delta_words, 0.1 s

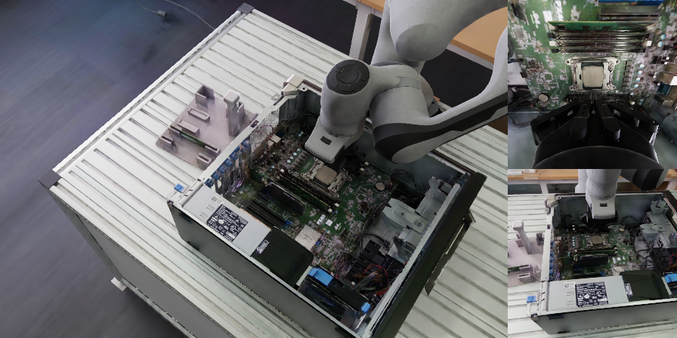R 195 901 583, 11 98 14, -79 0 61, 1. Camera 950, 0 85 52, 100 0 0

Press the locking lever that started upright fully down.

R down 3 near 1 tipaway 0 close 1
